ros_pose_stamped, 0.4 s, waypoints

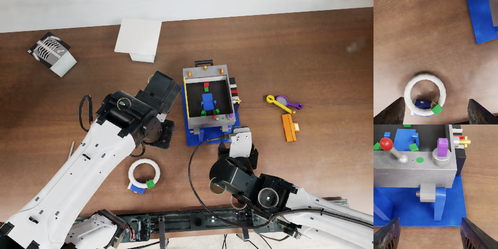R 223 -100 120, 81 2 -58, 3 -100 0, 50. L 238 110 188, 15 0 -99, -29 -95 -5, 53. Camera 61 30 791, 31 -1 -95, -7 -100 -1
right_pose: {position: {x: 0.2229, y: -0.0998, z: 0.1199}, orientation: {x: -0.888, y: -0.010, z: -0.459, w: 0.008}}
right_gripper: {position: 0.0502}
left_pose: {position: {x: 0.2384, y: 0.1096, z: 0.1875}, orientation: {x: -0.986, y: 0.150, z: -0.077, w: 0.011}}
left_gripper: {position: 0.0532}

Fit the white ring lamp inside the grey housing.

right_pose: {position: {x: 0.2229, y: -0.0997, z: 0.1199}, orientation: {x: -0.888, y: -0.011, z: -0.459, w: 0.008}}
right_gripper: {position: 0.0503}
left_pose: {position: {x: 0.1776, y: 0.2087, z: 0.1014}, orientation: {x: -0.969, y: 0.247, z: -0.024, w: -0.012}}
left_gripper: {position: 0.0545}
